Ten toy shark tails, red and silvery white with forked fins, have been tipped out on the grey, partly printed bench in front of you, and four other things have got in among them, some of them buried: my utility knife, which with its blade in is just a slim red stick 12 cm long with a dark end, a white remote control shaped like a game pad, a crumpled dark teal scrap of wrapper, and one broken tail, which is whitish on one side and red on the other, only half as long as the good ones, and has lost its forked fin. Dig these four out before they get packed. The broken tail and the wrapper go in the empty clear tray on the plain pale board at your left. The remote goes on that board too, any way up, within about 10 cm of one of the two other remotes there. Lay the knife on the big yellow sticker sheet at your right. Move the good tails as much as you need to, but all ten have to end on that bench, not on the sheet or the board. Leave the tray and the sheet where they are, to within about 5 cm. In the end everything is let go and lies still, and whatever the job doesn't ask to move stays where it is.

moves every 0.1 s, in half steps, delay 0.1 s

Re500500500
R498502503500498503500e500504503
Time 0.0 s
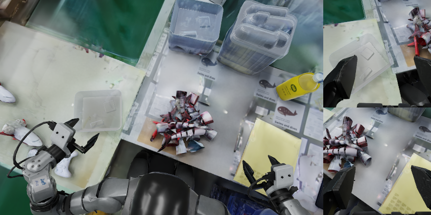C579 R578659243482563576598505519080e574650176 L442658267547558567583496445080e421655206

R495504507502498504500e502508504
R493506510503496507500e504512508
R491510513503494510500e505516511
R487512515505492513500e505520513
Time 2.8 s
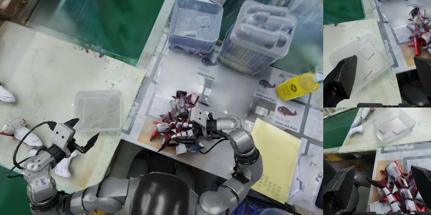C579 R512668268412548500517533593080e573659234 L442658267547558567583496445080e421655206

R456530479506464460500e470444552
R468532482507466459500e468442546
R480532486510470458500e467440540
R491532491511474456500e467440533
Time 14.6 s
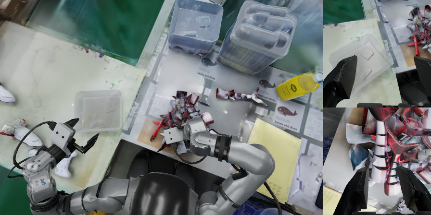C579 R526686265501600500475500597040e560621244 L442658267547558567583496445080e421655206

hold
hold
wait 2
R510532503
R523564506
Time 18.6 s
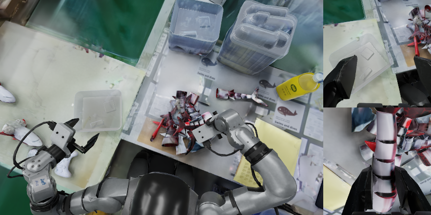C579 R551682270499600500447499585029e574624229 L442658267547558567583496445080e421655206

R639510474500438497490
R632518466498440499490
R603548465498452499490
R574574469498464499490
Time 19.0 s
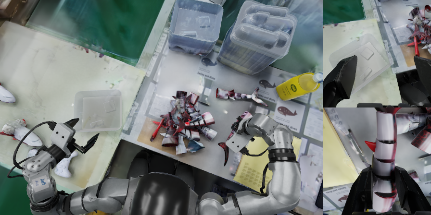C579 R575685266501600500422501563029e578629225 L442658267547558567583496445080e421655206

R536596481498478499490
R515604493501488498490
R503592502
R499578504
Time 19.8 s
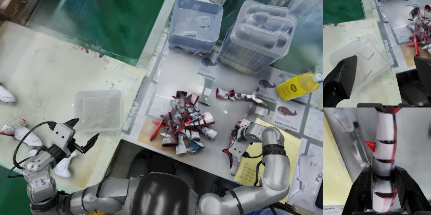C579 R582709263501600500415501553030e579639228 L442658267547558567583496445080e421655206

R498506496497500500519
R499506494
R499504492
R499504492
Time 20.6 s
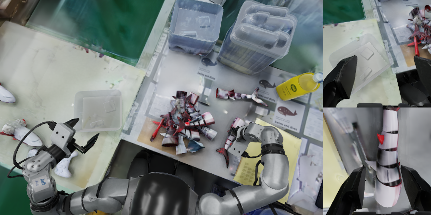C579 R582710263501600499415501553049e579640228 L442658267547558567583496445080e421655206

hold
hold
hold
R500462500
R500424500
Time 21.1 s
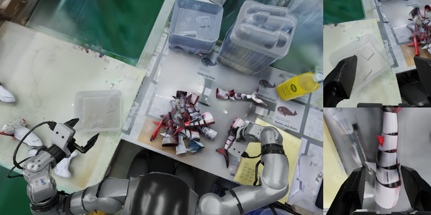C579 R581710263501600499415502552049e579639228 L442658267547558567583496445080e421655206

R497396500
R492396497
R470404511498514503500
R448412525498530503500
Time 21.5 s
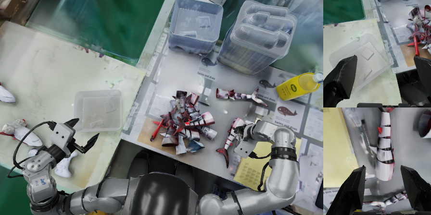C579 R581693264503600500415502553049e579632226 L442658267547558567583496445080e421655206

R408450540498554506500
R383484544498568506500
R368506541497578505500
R364508536497580500500
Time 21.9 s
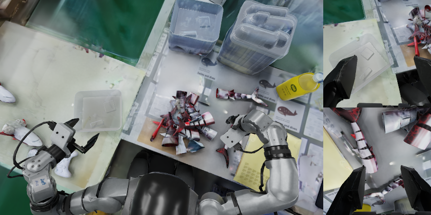C579 R566684271501600500434500575049e576627228 L442658267547558567583496445080e421655206

R363508523497584500500
R364506516500584500500
R414500507502558501500
R466496503503530500500
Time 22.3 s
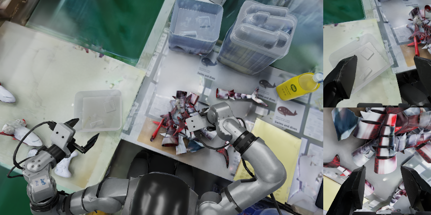C579 R543687275501600498473502596049e568624238 L442658267547558567583496445080e421655206

R498492506503510500500
R495492507
R494492508
R494492508
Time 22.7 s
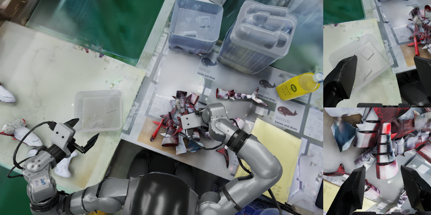C579 R541687275501600498482502598049e566624241 L442658267547558567583496445080e421655206

R495494507
R498496503
hold
hold
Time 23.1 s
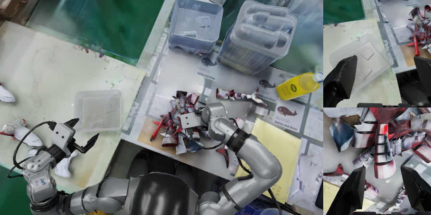C579 R540686276501600499482501598049e566624241 L442658267547558567583496445080e421655206

hold
R498534503
R495568504
R498586503
R505580503
R507560505
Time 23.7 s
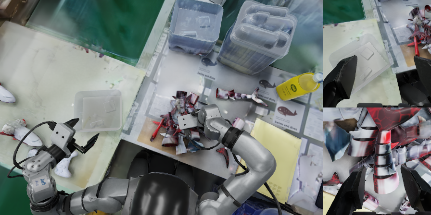C579 R539697275500600497481503598049e565629244 L442658267547558567583496445080e421655206

R505546503
R503526502
R504516501
R506508499501500498460
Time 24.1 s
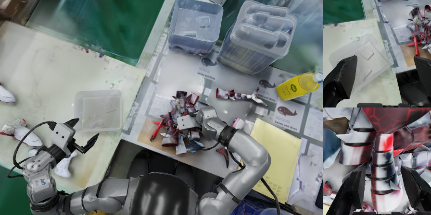C579 R539703276500600498482502598049e564633246 L442658267547558567583496445080e421655206

R504506498501500498460
R502506497500500500464
R503506495498498499470
R503504495498498499470
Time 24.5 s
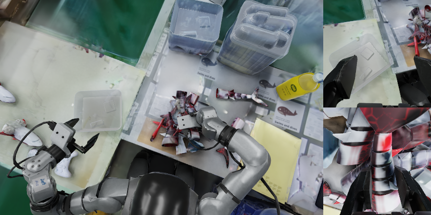C579 R540704276501600499482501598031e565633246 L442658267547558567583496445080e421655206

R503504495498498499470
R502488497
R502472497
R501438498
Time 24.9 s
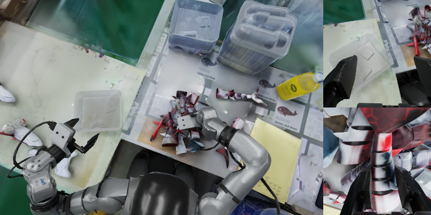C579 R540703276501600499481501598031e565633245 L442658267547558567583496445080e421655206

R497414500
R496402499
R495402497
R495436497
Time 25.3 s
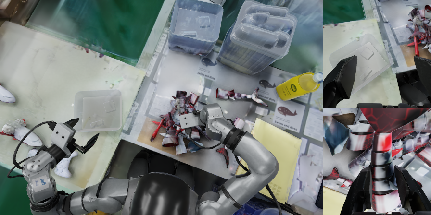C579 R541689277502600500481500598031e565626242 L442658267547558567583496445080e421655206

R494468498
R496492502
R498492503
R497492505
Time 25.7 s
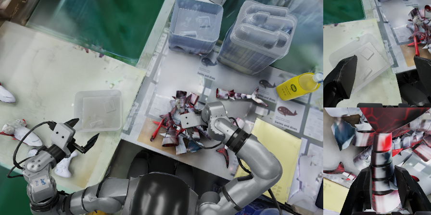C579 R540684276502600499481502598031e565623241 L442658267547558567583496445080e421655206

R498494503
R498494503
R498496503
hold
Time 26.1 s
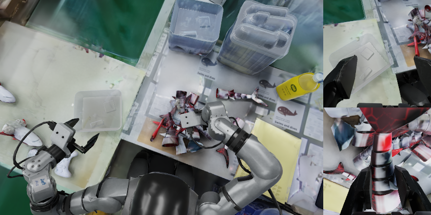C579 R540683276501600499481501598031e565623241 L442658267547558567583496445080e421655206

hold
hold
hold
R542500520510500500490
R584500540522500501490
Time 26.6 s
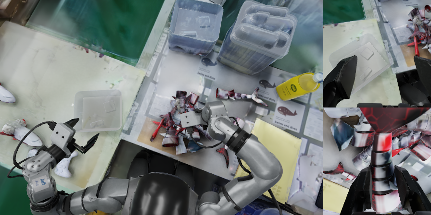C579 R540683277501600500481500598031e566623240 L442658267547558567583496445080e421655206

R623502548528502495490
R631504544527498492490
R633504533525498489490
R636502526525498486490
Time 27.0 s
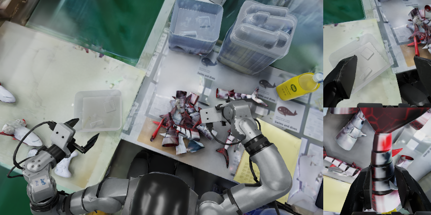C579 R560683284502599514484486598031e573625233 L442658267547558567583496445080e421655206

R628516520522498483490
R622530515517498483490
R592558519512498486490
R570576523510500490490
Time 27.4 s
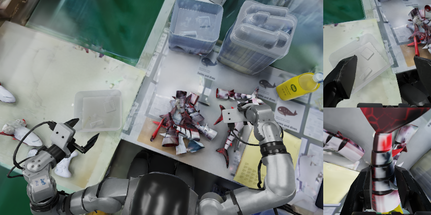C579 R581686287509596526482476595031e576630229 L442658267547558567583496445080e421655206

R545590527505500493490
R528592530
R523576526
R521560522
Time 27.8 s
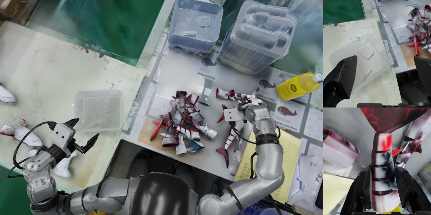C579 R587703292511595528479475595031e575638236 L442658267547558567583496445080e421655206

R520536514
R514522508
R510508503503502500517
R506506499500502500517
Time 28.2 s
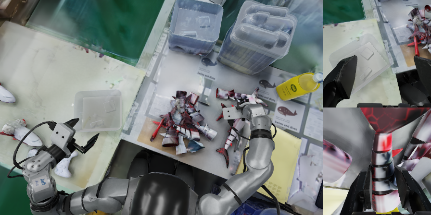C579 R589709294512595529479474594032e572644240 L442658267547558567583496445080e421655206

R505504496500502500515
R505504496
R505504493
R505504493
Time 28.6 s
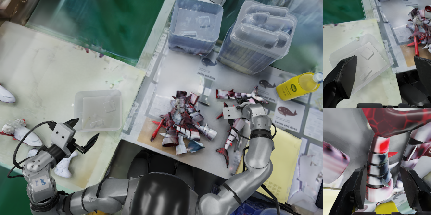C579 R589709295512595529479473594047e572645240 L442658267547558567583496445080e421655206

R505504493
R506502495
R504502498
hold
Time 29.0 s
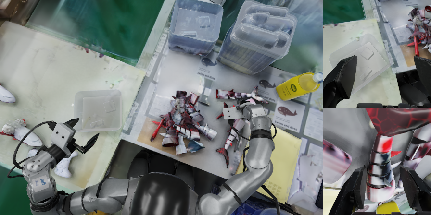C579 R589710294512595529480474594047e572645240 L442658267547558567583496445080e421655206

hold
hold
hold
R494466488
R489430477
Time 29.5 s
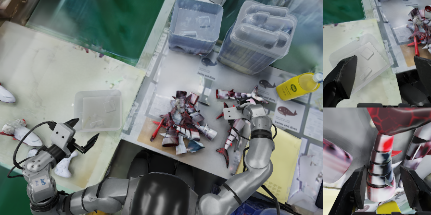C579 R589709294512595529480474594047e573643239 L442658267547558567583496445080e421655206

R482406467
R473410466
R443424469493504507500
R416434477492510511500
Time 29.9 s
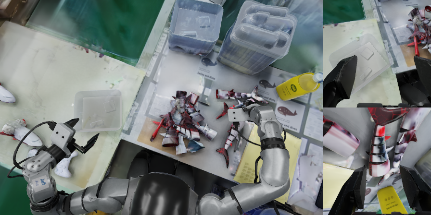C579 R588694290513595530482472594047e576633232 L442658267547558567583496445080e421655206

R381462484489520519500
R363482489488526524500
R358498482484534523500
R355498476483534520500
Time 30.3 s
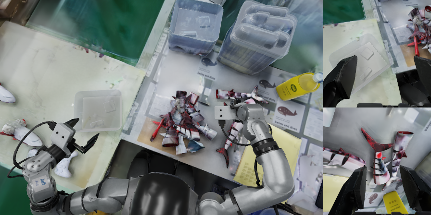C579 R569686287506597522496478597047e574627232 L442658267547558567583496445080e421655206

R363496462481538516500
R367496452481538513500
R374494440480540511500
R375494431478540507500
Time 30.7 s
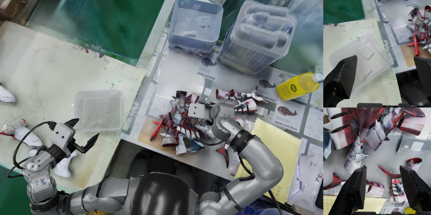C579 R545687281501599511520489598047e566626241 L442658267547558567583496445080e421655206

R398518430482536502500
R420542433483532500500
R457528460490520500500e473536525
R477502481496508502500
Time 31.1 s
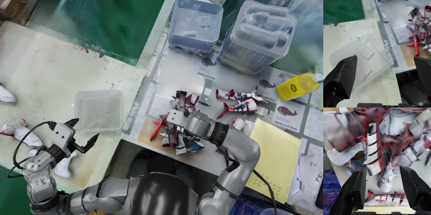C579 R528692270501600499540500592047e557632250 L442658267547558567583496445080e421655206

R493494500
R494498501
R496496502
R496496502
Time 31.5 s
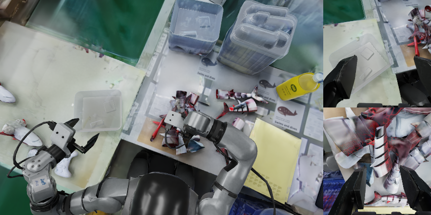C579 R527693268501600498542501591047e556633251 L442658267547558567583496445080e421655206

R496496502
R496498502
hold
hold
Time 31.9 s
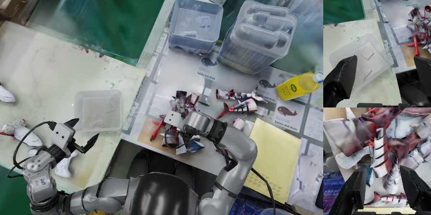C579 R527692269501600499542501591047e556633251 L442658267547558567583496445080e421655206

hold
R504532498
R508566496
R506584495
R504580501e497530505
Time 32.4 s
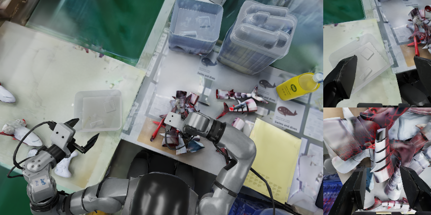C579 R527699268500600498542501591047e557637251 L442658267547558567583496445080e421655206

R500560503e494514505
R504548501
R504530498
R504520498
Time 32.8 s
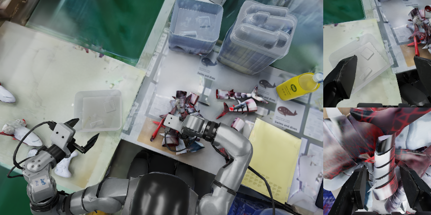C579 R527708268500600499541500591047e556641252 L442658267547558567583496445080e421655206

R504510498498502499460
R503506500498502499460
R506504499498502499467
R504504498498502499477
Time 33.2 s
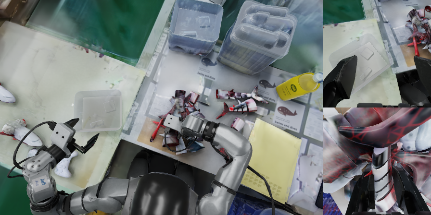C579 R527709268500600500541500591024e556641252 L442658267547558567583496445080e421655206

R505504496498502499478
R503504495498502499478
R503482495
R505462496
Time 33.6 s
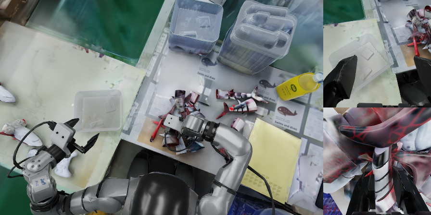C579 R527709268501600500541500591023e556640252 L442658267547558567583496445080e421655206

R503426495
R500406493e497420483
R500394490e493408478
R502396487493502500490
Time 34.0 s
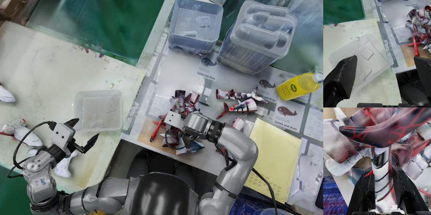C579 R527695270501600503541497591023e556631250 L442658267547558567583496445080e421655206

R506440485490502500490
R507476490493504500490
R506498499
hold
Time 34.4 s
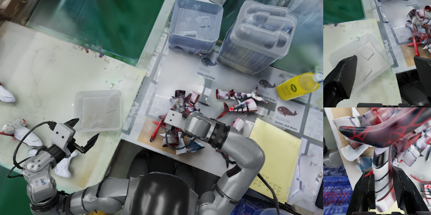C579 R527685268501600500540500592023e555622248 L442658267547558567583496445080e421655206

hold
hold
hold
hold
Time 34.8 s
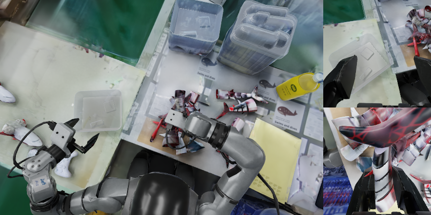C579 R528684268501600500541500591023e555622248 L442658267547558567583496445080e421655206

hold
hold
R520502544519490501490
R537502590539478503490
R557498627557470496490
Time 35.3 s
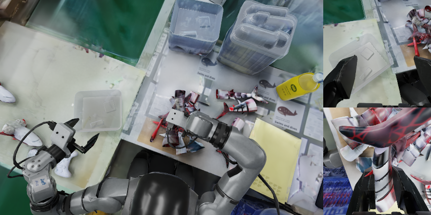C579 R529685271500600503541498591023e557623247 L442658267547558567583496445080e421655206

R562494630560466491490
R572496623556466483490
R579498617554468479490
R573510611546472476490
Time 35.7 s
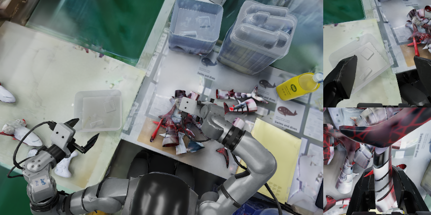C579 R541685292501594534525467591023e564626243 L442658267547558567583496445080e421655206

R570520606542478476490
R551540598530484482490
R532554589521488488490
R517562580515492493490
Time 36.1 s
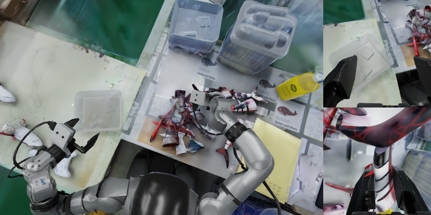C579 R552692308505586551511449585023e565634245 L442658267547558567583496445080e421655206

R514564576511496495490
R509552563508498496490
R512538553507500497490
R515520535505500496490
